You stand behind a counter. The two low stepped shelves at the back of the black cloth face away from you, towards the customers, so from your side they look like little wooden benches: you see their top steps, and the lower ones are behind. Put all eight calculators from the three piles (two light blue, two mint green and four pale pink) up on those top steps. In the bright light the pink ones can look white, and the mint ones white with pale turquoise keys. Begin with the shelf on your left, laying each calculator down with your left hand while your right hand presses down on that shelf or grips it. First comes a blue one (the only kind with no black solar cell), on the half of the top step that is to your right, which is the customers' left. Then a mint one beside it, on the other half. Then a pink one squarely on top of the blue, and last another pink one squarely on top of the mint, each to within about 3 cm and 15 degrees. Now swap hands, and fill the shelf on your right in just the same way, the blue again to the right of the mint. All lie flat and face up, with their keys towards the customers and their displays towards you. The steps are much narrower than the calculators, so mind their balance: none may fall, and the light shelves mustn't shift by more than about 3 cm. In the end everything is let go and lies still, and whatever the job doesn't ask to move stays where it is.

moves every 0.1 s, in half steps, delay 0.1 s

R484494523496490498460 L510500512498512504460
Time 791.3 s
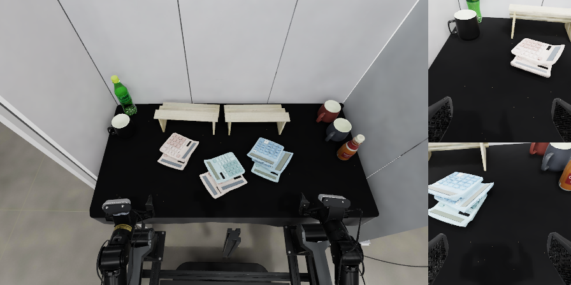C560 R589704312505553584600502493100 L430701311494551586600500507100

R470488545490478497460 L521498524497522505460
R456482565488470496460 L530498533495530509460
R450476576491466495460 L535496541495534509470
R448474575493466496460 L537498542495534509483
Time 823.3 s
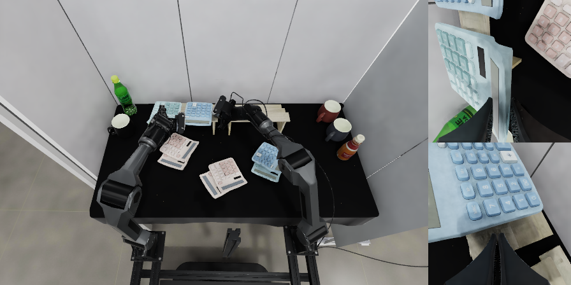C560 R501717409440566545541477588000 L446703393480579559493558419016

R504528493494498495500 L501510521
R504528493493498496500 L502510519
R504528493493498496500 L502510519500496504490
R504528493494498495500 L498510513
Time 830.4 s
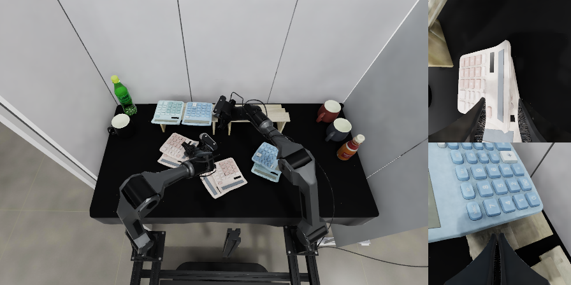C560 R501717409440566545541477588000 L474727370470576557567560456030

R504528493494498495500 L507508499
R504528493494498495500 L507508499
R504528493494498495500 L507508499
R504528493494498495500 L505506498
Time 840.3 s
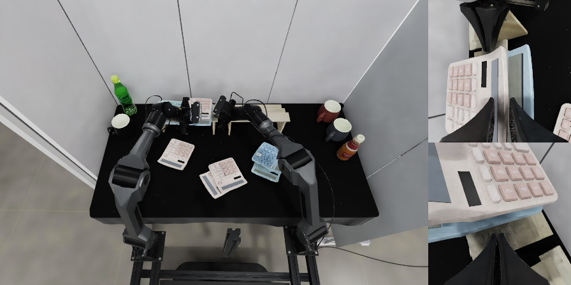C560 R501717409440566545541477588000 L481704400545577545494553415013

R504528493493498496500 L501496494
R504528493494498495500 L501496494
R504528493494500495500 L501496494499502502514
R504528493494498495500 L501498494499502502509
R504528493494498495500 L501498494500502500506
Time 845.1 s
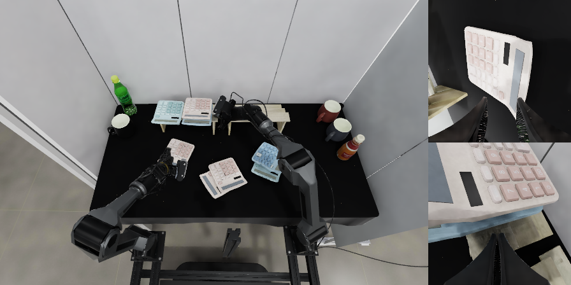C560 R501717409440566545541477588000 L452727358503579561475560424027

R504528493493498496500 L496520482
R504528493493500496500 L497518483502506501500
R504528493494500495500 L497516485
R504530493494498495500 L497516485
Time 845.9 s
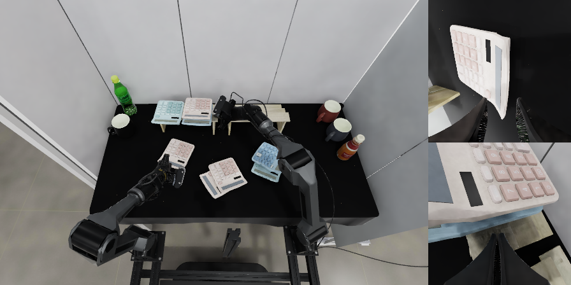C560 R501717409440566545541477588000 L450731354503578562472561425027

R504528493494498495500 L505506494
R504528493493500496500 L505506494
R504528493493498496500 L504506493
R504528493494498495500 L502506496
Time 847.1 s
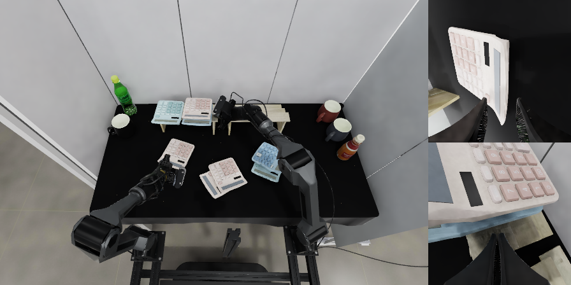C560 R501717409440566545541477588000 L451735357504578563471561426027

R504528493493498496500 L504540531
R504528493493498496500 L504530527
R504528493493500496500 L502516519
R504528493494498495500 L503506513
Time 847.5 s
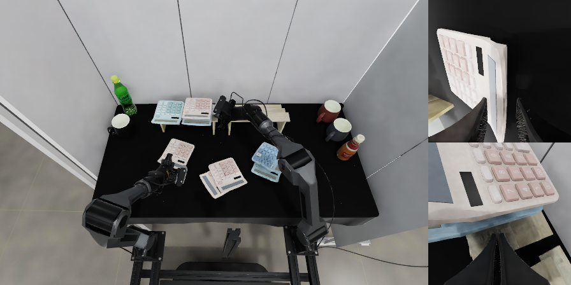C560 R501717409440566545541477588000 L451740360504578562471561426027

R504528493494498495500 L502500510501498498493
R504528493494498495500 L502500510501498498493
R504528493493500496500 L500500509
R504528493493500496500 L500500509
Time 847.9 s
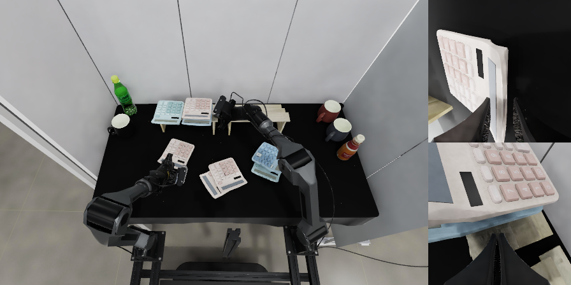C560 R501717409440566545541477588000 L451741360505578562472561426020

R504528493494498495500 L501500507
R504528493494498495500
R504528493494498495500
R504528493493498496500
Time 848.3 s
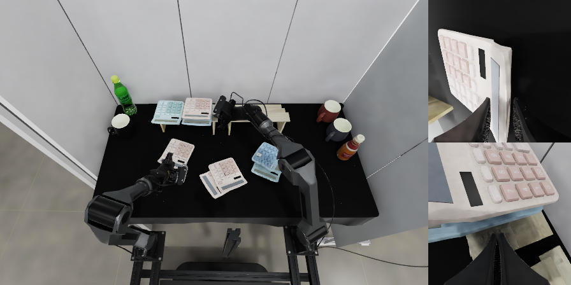C560 R501717409440566545541477588000 L452741361505578563472561426020

R504528493493498496500 L498500499500500500480
R504528493494498495500 L498498499500500500480
R504530493494498495500 L500498500500500500487
R504528493494498495500 L500500500502502501487
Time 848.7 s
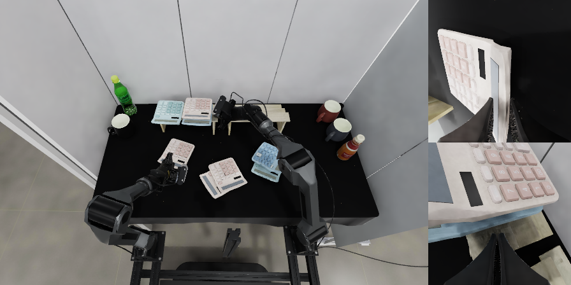C560 R501717409440566545541477588000 L452741361505578563472561426014

R504528493493500496500 L500500500502500501487
R504528493493500496500 L500486500
R504528493493498496500 L498472499
R504528493494498495500 L498450499
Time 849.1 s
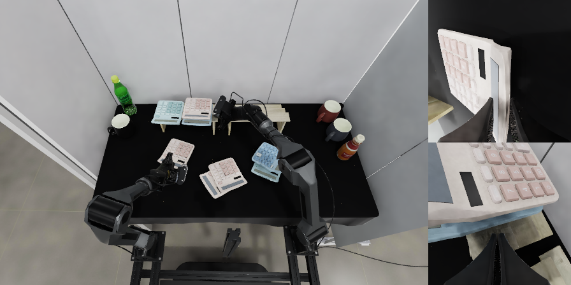C560 R501717409440566545541477588000 L451740361505578562472561426014

R504528493494498495500 L499430502
R504528493494498495500 L500442504
R504528493493498496500 L502466501
R504528493493500496500 L504484500
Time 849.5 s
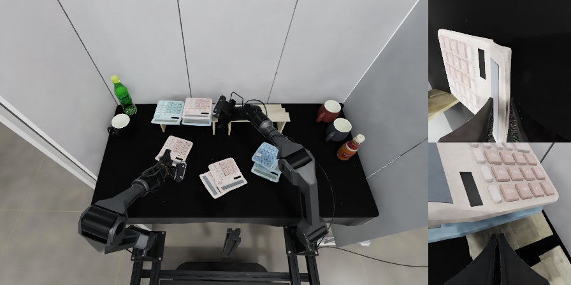C560 R501717409440566545541477588000 L450733361503579561472560425014

R504528493493500496500 L504486502
R504528493494498495500 L504486505
R504528493494498495500 L504486505
R504528493494498495500 L504488505
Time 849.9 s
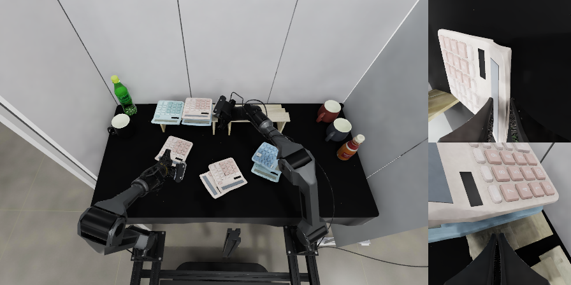C560 R501717409440566545541477588000 L450733361503579562471560425014

R504528493493498496500 L504490502
R504528493493498496500 L504494502
R504528493493500496500
R504528493494498495500
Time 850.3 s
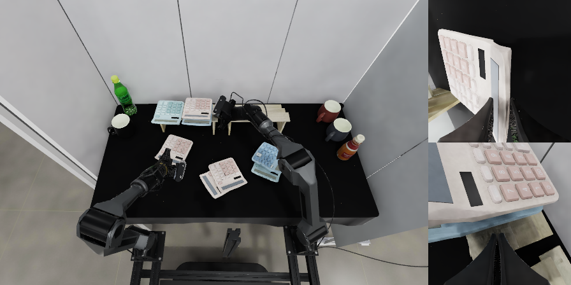C560 R501717409440566545541477588000 L451731361504578563472561426014

R504528493494498495500
R504528493493498496500
R504528493493500496500
R504528493493500496500 L491472491499492502490
R504528493494498495500 L483442480500484504490
R504528493494498495500 L473408468498476504490
R504528493494498495500 L468390461496470500490
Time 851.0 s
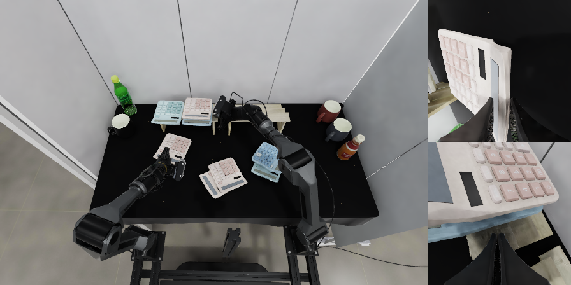C560 R501717409440566545541477588000 L449723359498577563476561425014

R504528493493498496500 L467380463494472499490
R504528493493498496500 L467378467493476496490
R504528493493500496500 L472384502492480498490
R504528493494498495500 L478392534491482500490
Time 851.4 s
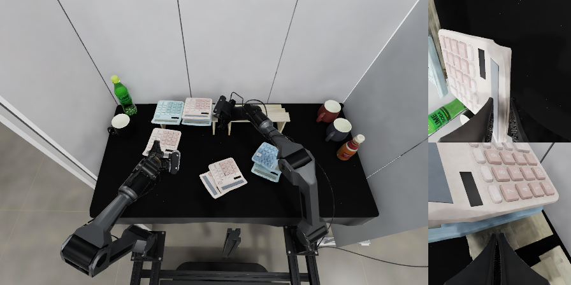C560 R501717409440566545541477588000 L445705356491579561487560421014

R504528493494498495500 L486428562492486503490
R504528493493498496500 L491466579491490504490
R504528493493500496500 L495492585488492505490
R504528493494498495500 L495502558491496504490
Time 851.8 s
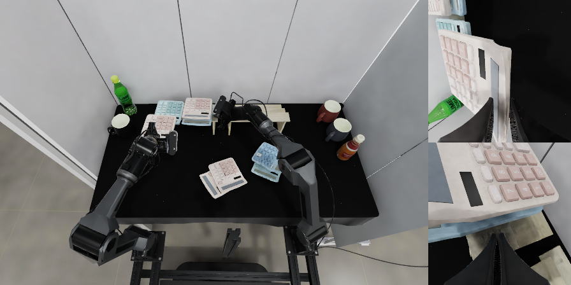C560 R501717409440566545541477588000 L444691366487580559493558419014

R504530493494498495500 L497508559492496503490
R504528493493498496500 L498514569493496501490
R504528493493500496500 L501516586493496501490
R504528493494498495500 L499516563495496502490
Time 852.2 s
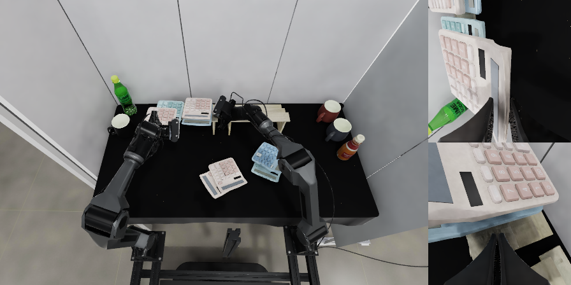C560 R501717409440566545541477588000 L445691379486582555494555416014

R504528493494498495500 L500520561
R504528493493498496500 L500522561496498503490
R504528493493500496500 L502522566
R504528493493498496500 L501522559496500500490
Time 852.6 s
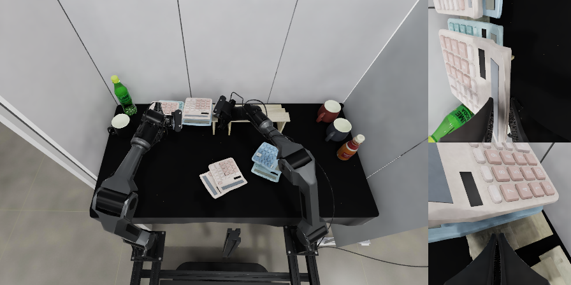C560 R501717409440566545541477588000 L446694388485583553494553416014

R504528493494498495500 L498516539
R504528493494498495500 L497514532
R504528493494498495500 L497514528
R504528493493500496500 L497514528500500500490
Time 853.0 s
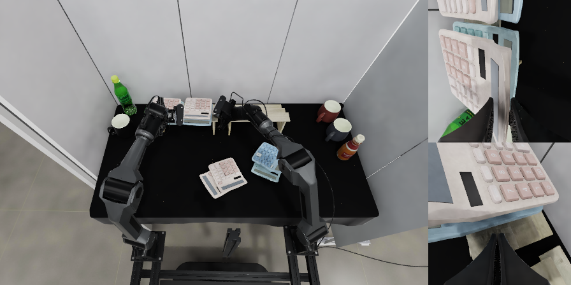C560 R501717409440566545541477588000 L447695394486584553495553415014

R504528493493500496500 L496516525
R504528493493498496500 L497514523
R504528493494498495500 L496510525
R504528493494498495500 L498510526500500500490
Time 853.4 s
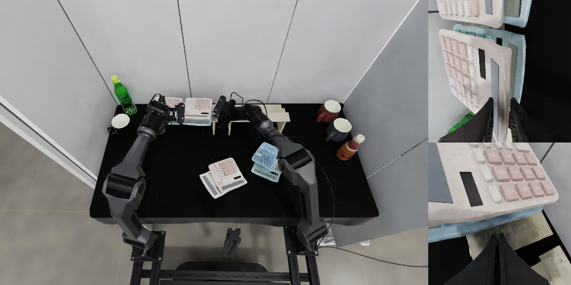C560 R501717409440566545541477588000 L447697397486584552494552415014

R504528493494498495500 L496508525
R504528493493498496500 L495508518
R504528493493500496500 L493508510
R504528493493498496500 L493508505
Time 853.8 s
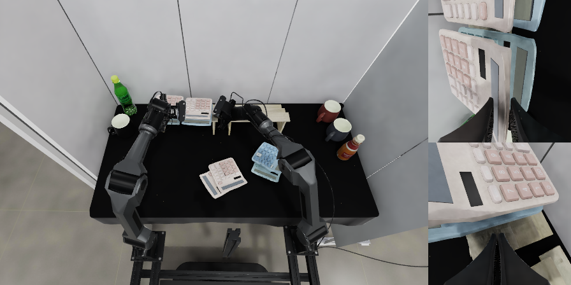C560 R501717409440566545541477588000 L448697399487584552494552415014

R504528493494498495500 L493508505
R504528493494498495500 L493508505
R504528493494498495500 L491508504
R504528493493500496500 L493506505
R504528493493500496500 L495502504
R504528493493498496500
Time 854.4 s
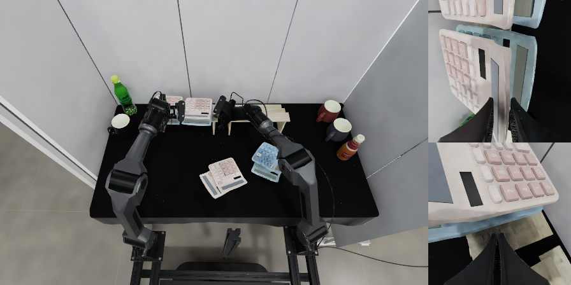C560 R501717409440566545541477588000 L447698400486584552494551414014

R504530493494498495500
R504528493494498495500
R504528493494498495500
R504528493493500496500 L502510505503502499490
R504528493493500496500 L502520510505502498490
R504528493493498496500 L502522510505502498490
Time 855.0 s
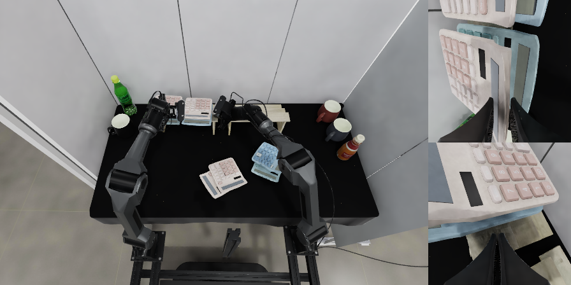C560 R501717409440566545541477588000 L447699401487584553494553415014

R504528493494498495500 L501524507
R504530493494498495500 L500522504504500497490
R504528493494498495500 L499520502
R504528493493498496500 L498520499
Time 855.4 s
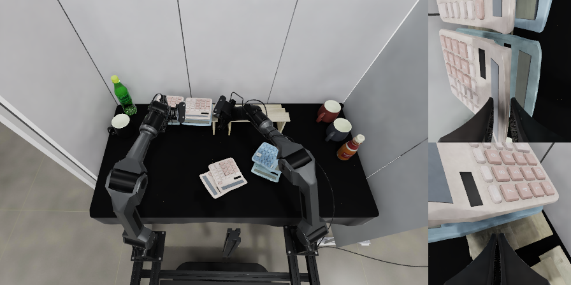C560 R501717409440566545541477588000 L448703402488583554493554416014

R504528493493500496500 L498516499
R504528493493500496500 L498510499
R504528493494498495500 L498504499
R504528493494498495500 L496502498
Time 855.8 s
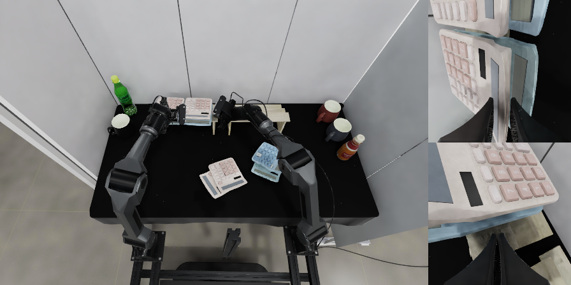C560 R501717409440566545541477588000 L448705402489583555494554416014

R504528493494498495500 L497502496
R504528493493498496500 L497502496502498501514
R504528493493498496500 L496502498502498501509
R504528493493500496500 L496500498502498501506
R504528493494498495500 L496502495
